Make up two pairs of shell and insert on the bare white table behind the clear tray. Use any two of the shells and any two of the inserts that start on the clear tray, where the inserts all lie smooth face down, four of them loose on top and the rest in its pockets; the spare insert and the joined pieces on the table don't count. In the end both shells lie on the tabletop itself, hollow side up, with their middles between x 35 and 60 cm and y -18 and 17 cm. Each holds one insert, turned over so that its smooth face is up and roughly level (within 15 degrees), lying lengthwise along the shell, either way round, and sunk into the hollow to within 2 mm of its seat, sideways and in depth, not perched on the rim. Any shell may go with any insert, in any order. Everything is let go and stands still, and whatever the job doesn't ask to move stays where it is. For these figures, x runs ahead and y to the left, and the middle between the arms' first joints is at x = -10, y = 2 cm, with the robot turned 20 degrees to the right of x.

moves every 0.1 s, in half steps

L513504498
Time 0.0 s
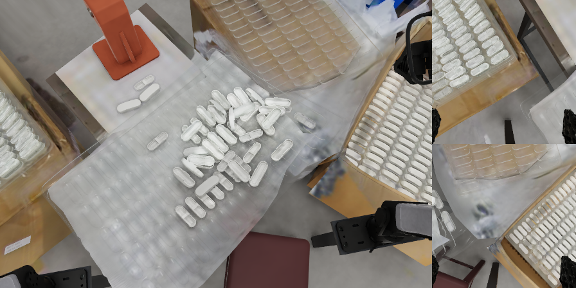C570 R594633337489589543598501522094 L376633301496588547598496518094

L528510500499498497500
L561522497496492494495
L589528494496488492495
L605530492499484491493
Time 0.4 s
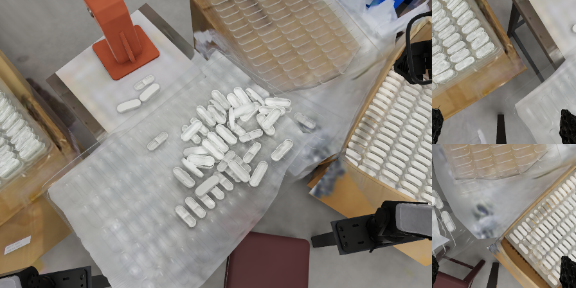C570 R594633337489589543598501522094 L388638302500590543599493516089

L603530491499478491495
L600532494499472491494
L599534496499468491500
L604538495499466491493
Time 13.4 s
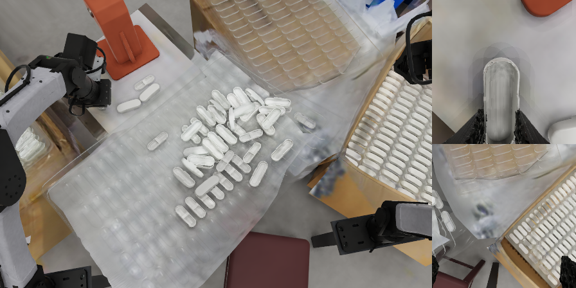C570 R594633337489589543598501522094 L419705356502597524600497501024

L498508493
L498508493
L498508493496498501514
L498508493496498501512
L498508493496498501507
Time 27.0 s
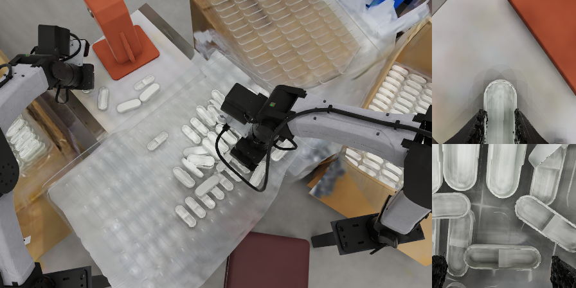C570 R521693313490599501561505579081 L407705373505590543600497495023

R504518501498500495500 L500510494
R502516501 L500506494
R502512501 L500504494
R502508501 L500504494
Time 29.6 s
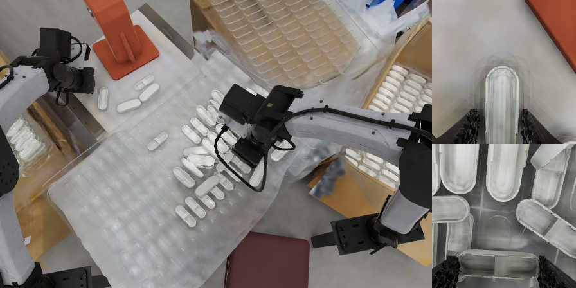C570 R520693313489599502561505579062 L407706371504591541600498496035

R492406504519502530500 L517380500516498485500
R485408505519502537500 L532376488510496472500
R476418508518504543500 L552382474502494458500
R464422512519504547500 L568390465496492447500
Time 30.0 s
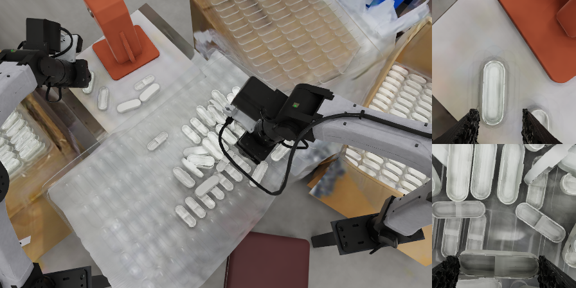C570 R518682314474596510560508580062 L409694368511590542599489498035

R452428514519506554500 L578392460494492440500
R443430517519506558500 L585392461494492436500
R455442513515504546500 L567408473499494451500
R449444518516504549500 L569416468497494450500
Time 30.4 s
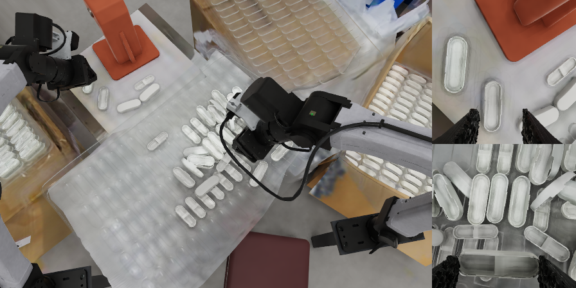C570 R513677315457589517560514579062 L417686362528588539594467505035

R442442519521504554500 L576424460494494447500
R454448515517504547500 L567438463495498456500
R448438519519504552500 L575436457494498451506
R439428522521504559500 L585434452494498447506
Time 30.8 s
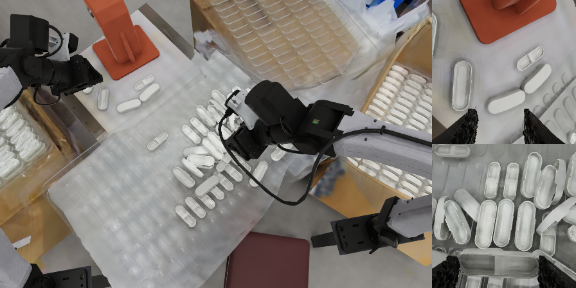C570 R509676317445580523559519578062 L424682356542584535587452512039

R451434518520502550500 L573440463497498454500
R446428519521502554500 L580428467501498451500
R437420520523502559500 L585418471503496446500
R448426513519502552500 L571426479504498453500
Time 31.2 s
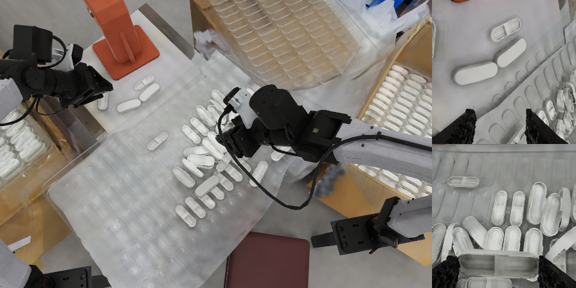C570 R503675320433569529558524578062 L433680349555577531576438521040

R447420512523502555500 L577420475504498448500
R441418515523500559500 L582418473503498444500
R452426510520500550500 L570426477504500453500
R449428511521500552500 L577418475506500449506
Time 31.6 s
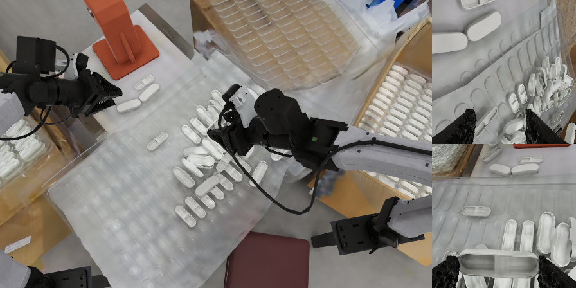C570 R498670322423553534554528579062 L441676343567568531562427528041

R444432514521500552500 L582412473505498444506
R457448508517500542500 L568422476506500453500
R458446510518502545500 L574414474506500449500
R455434511521502552500 L578408473508498443500
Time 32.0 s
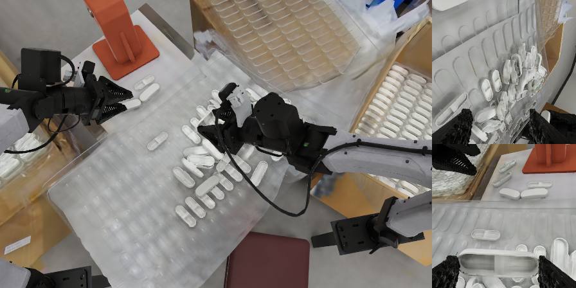C570 R492669324416539537550532581062 L449673338576557532547418534045

R463438508520502545500 L565418475506500453500
R463438508519502547500 L568410476507502451500
R465430509520504550500 L566406482511500451500
R469432510519504547500 L558416476510502455500
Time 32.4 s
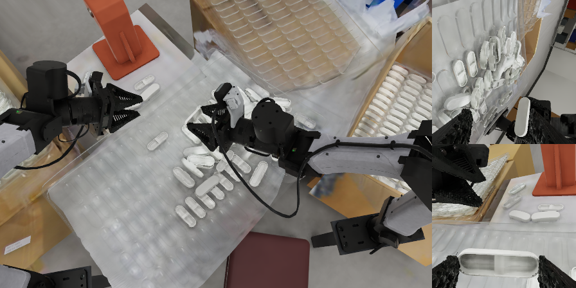C570 R486667325411524538545534582062 L457670333583544533530414540045

R476438508518506543500 L556416476511504457505
R480434508517506542500 L549412484513504460505
R483436506517506540500 L545416482513504464500
R485440505515504535500 L538420482514506469500
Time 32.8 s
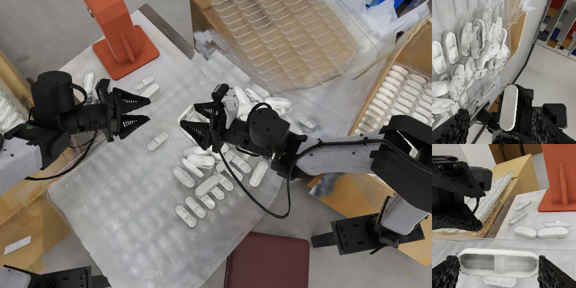C570 R483666326409512540542536583062 L463667330587535535517412544050

R490438505514504533500 L534424483515506471500
R490434505514504533500 L530428483516506474500
R488434504514504533500 L530430481515508476500
R486438503512504532500 L530430483517508476500
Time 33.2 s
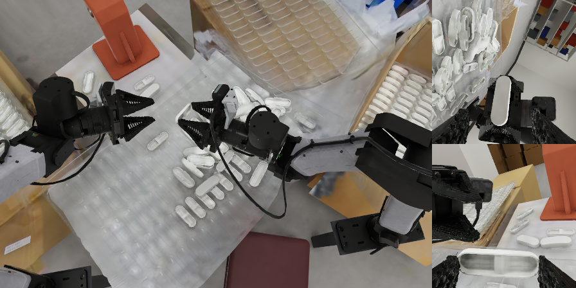C570 R482666327409506541540536584062 L465665329589529536510411545050

R486436503512504530500 L528432482516508478500
R485430505512504530500 L523434483516508480500
R490430505513504528500 L520438486517508483500
R493434502510502525500 L515440488518508485500
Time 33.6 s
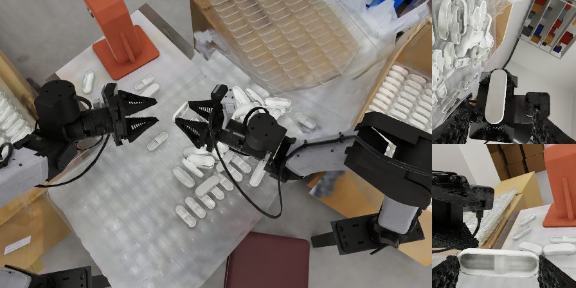C570 R480665327409501542539537584062 L467664328590525536506411546050

R496440501509502522500 L513444488517508487500
R496444501508502520500 L513446488519508490500
R496444501508502520500 L513446488519508490500
R497452501507502515500 L513452488516508491500
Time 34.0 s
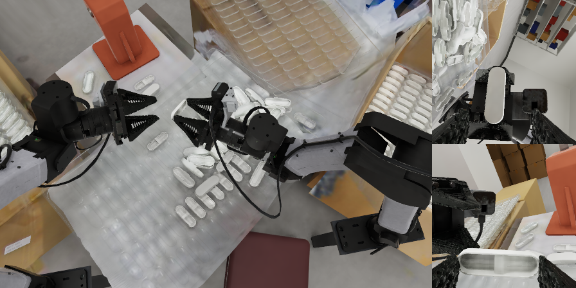C570 R480661327409495542538537585062 L468660328591521537504409542050

R500466500506502513500 L509468493511506493500
R502480501504502508500 L504488495505504498500
R501488498
R500496500
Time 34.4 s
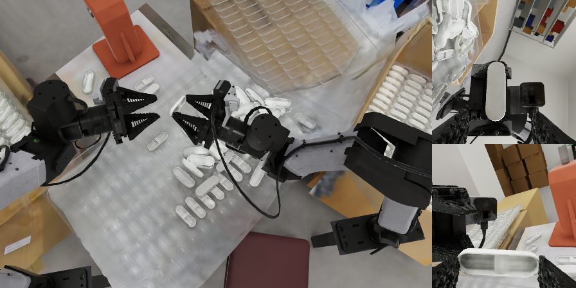C570 R480658327410490543537537585062 L469656327592517535502408539050

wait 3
L514508503499504502500
L526512505499506502500
L533516508499508502500
L533516514499506502500
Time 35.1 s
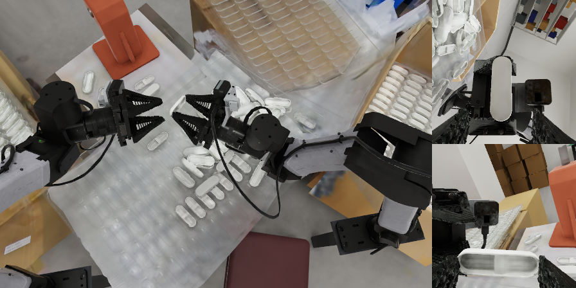C570 R480657327410490543537537585062 L472658325593518532504408540050

L527512518501506503500
L523504519
L521502518
L520506516504504501500
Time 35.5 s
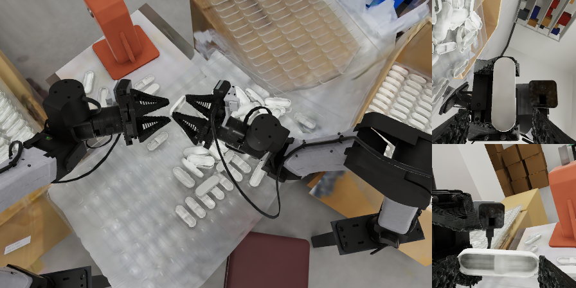C570 R480657327410490543537537585062 L475658325594518529505408539050

L522506515
L522504515504504501500
L518502515
L511502517
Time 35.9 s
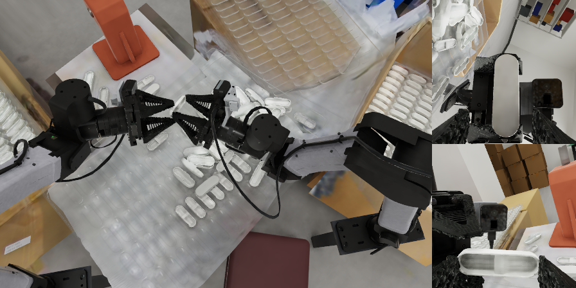C570 R480657327410490543537537585062 L478659325594518527506408539050

L506504517
L506504519
L506504519
L506504519
L503504514
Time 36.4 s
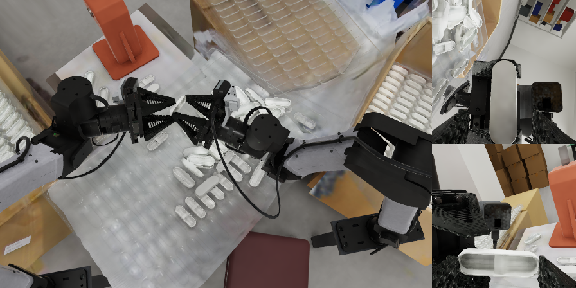C570 R480657327410490543537537585062 L478659326594518527507408538050

L502502507
L501500504
hold
hold
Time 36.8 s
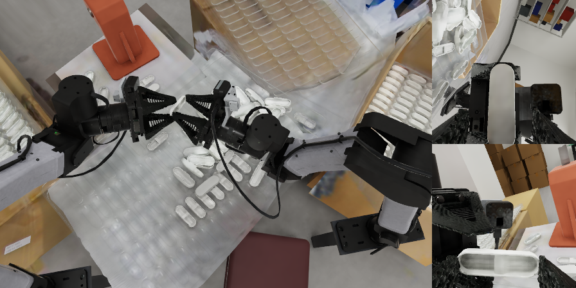C570 R479657327410490543537537585062 L479659327594518527507408538050

hold
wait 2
L499502502498500499495
L499502502498500499495
L499502502498500499492
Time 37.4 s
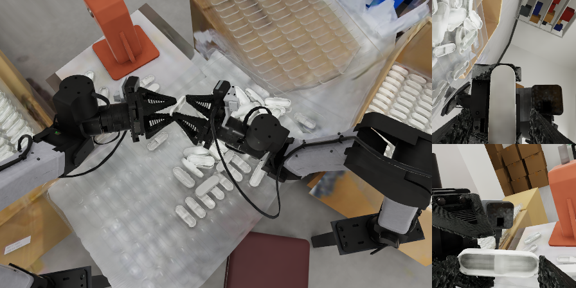C570 R479658327410491543537537585062 L479659327594518527507408538045

L498498499500500500492
L498496499500500500492
L498498499500500500492
L498498499500500500492
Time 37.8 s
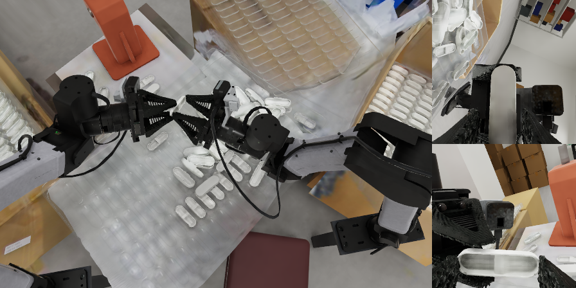C570 R479658327410491543537537585062 L479659327594518527507408538033

L498498499500500500492
L498498499500500500492
L500498500500500500492
L501498498500500500492
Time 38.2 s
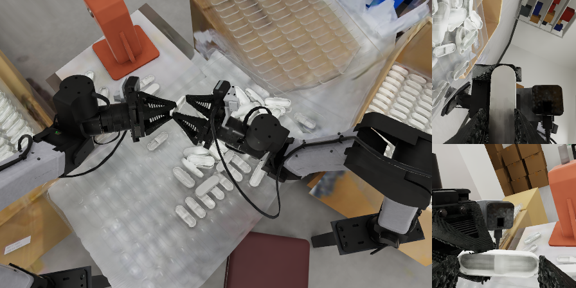C570 R479658327410491543537537585062 L479659327594518527507408538022

L501498498500500500492
L498500499500500500492
L498500499500500500493
L499500497500500500495
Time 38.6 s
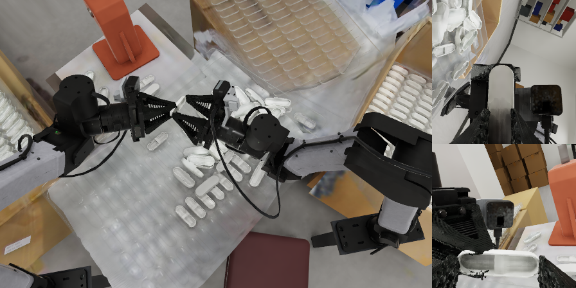C570 R479658327410491543537537585062 L479659327594518527507408538018

L501500498498500499495
L499500497500500500506
hold
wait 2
R500498500500500500517
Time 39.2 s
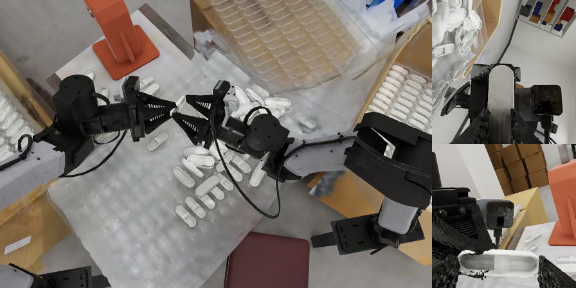C570 R479658327410491543537537585065 L479659327594518527507408538018

R500498500500500500517
R500498500500500500510
hold
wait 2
R517500494501498496500 L483504506501500504500
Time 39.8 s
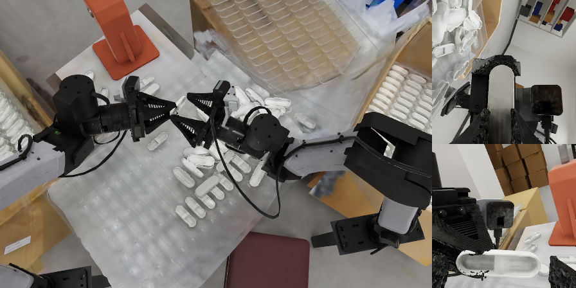C570 R479658327410491543537537585078 L479659327594518527507408538018

R532500488503496492500 L465508513502500507500
R543508486503488480500 L453516519503502520500
R551522489506482466500 L447522523508504531500
R551538495508476454495 L449522524512506538500
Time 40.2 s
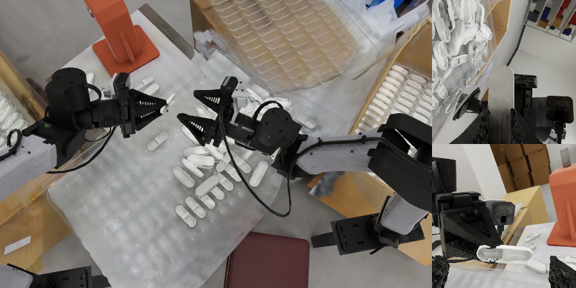C570 R485654327408494539535533588077 L472662331592526528515408535018

R546556491507472445495 L451528518511508545500
R543572482507468441492 L445542516509508550500
R542580477506466438493 L437554520509506557500
R542576477506466438492 L432564522508504560500
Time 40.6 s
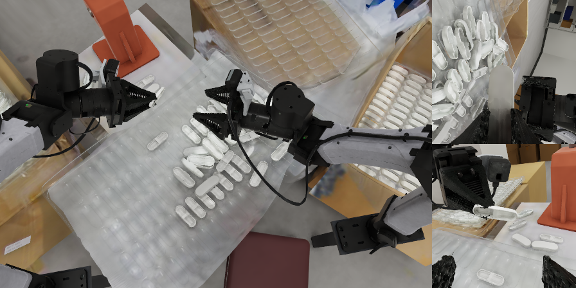C570 R491659328405515529531520593067 L465661334587541528535409524018

R542564479504466442495 L430576523505502563500
R541548481507466445494 L426588522502502565500
R544544480507466447500 L423588523502502565500
R546548479507466447494 L421584524502502565500
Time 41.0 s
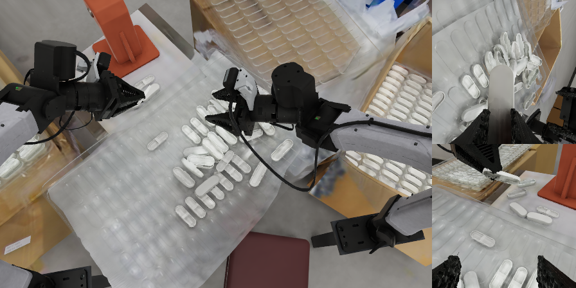C570 R496663328409537518523509597060 L457667338574560531558420517018

R549550477505466446500 L421578524504502565500
R553552477505466446494 L421574524504502565500
R556550476503466446500 L419572524504502565500
R560554475501466445494 L416570527505502563500
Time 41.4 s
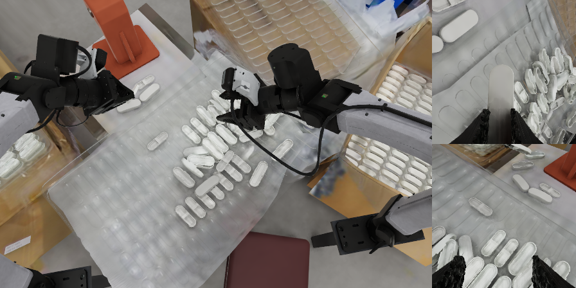C570 R502664329418556510511499599052 L448673342557575535577437510018

R560560475500466442500 L414570526505502563500
R562572476499466440494 L413568528506500566500
R565582479497468437500 L413566528506500566500
R571584481496470435494 L414562531506500566500
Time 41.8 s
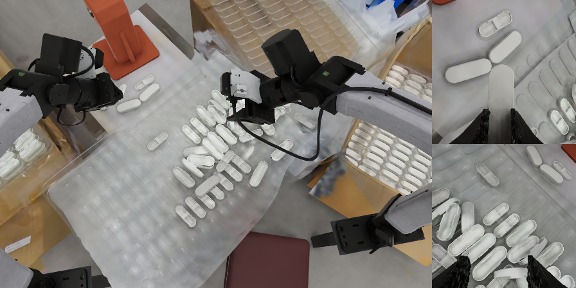C570 R507666328431573502495492600045 L438680346536585539591459505018

R573578482498470435495 L414558531508502565500
R575576482498472435495 L419558530505502562500
R577578481498472435500 L421558529505500557500
R573578480497474439500 L433564527500498547500
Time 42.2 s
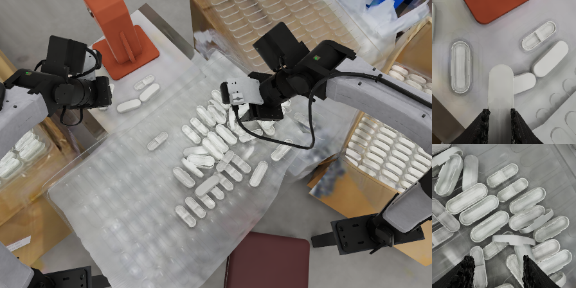C570 R515672329451587499481490598040 L429685350516589542598482502018

R567574480496476445500 L442562524497496537500
R559566479495480456500 L453556519496496528500
R548554479492484463500 L458552517494494521500
R537546480492486469500 L463546514494494517500
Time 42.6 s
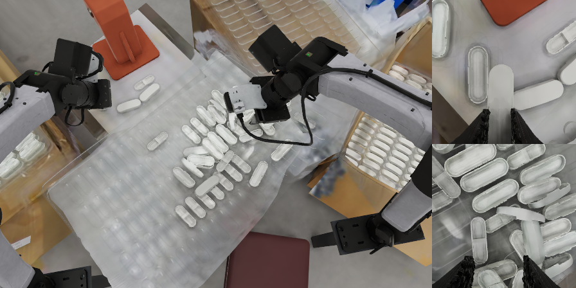C570 R520677329466594499473491596040 L425690351508591542600491502018

R531542479491488473500 L465544513495494515500
R527542478489490477500 L468542512493494512500
R526540475489492477500 L470538512493494512500
R523538477489492479500 L470538512493492512500
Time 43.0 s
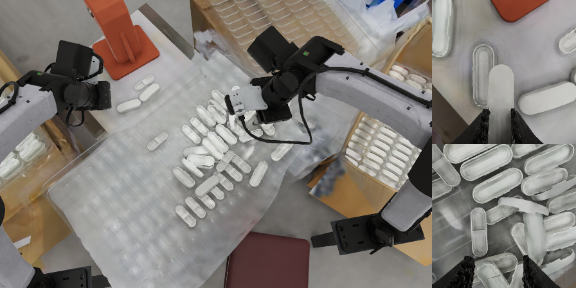C570 R522678330470595500470491595040 L424694352506591540600493502018

R523538477489492479500 L472530511496494511500
R523540477489492479500 L474522512497494509500
R522538476488492481500 L476518513498494510500
R520534475487494483500 L477518511498494510500
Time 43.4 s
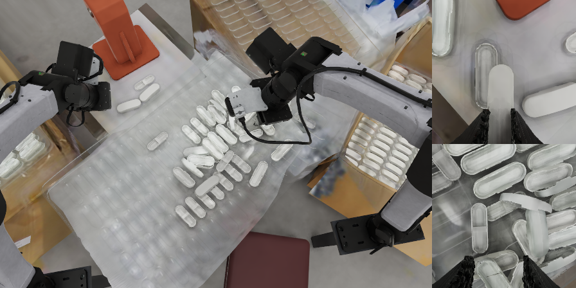C570 R523679330473596500468491594040 L423695352505592539600493503018

R520532475487494483500 L479518511498494510500
R517532476488494485500 L479518511497494509500
R517532476488494485500 L482516508497496508500
R515528478490496488500 L486510503498496506500
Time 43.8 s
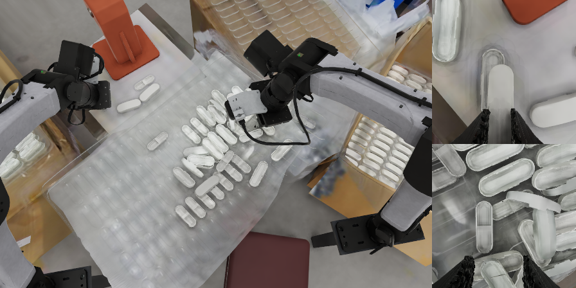C570 R524681328476597497466495594040 L421697353502592539600496505018

R512518483491498490500 L490504498
R510510489494500494500 L497502497
R506506494
R503502497
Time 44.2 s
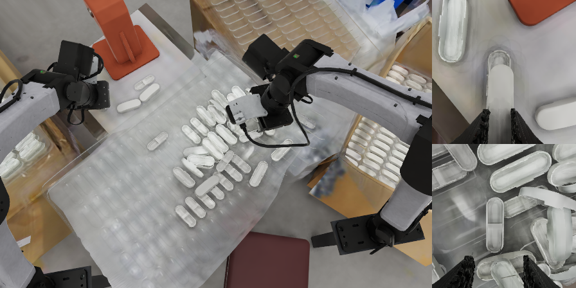C570 R525683327480598494466499594040 L420697354500592539600498505018

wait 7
R497524497495500496500 L499506502
R496546494491502490500 L495510507
R494562494488502487495 L497514509497500501500
R494562494486504486495 L495516509
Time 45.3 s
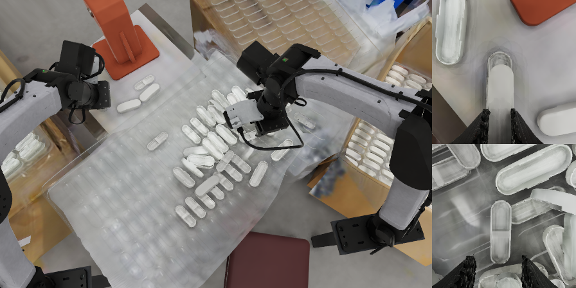C570 R525690325486598488465506593036 L420699354500593538600498506018

R496546499491504490500 L497514508497502501500
R495532502494504494500 L497514508
R494518504 L497510508498502499500
R494514506498504499500 L497508508
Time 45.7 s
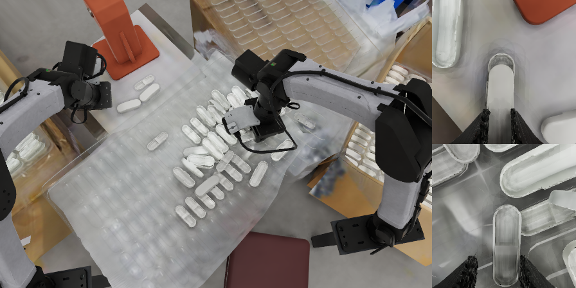C570 R526696324491598484466512593035 L420702355499593536600499506018

R494506506 L497506508
R491504507 L499504508
R491502507 L500504511
R491502507 L501504515
